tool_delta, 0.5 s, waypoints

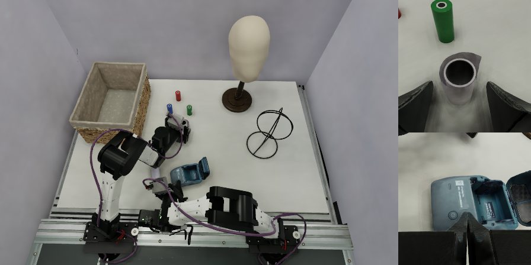R -82 933 320, 5 20 98, 89 -45 5, 0. L -71 968 604, 48 19 86, 87 0 -49, 64. Camera 991, 0 86 51, 100 0 0

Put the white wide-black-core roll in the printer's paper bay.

R472490501505490498500 L501500500500500500459
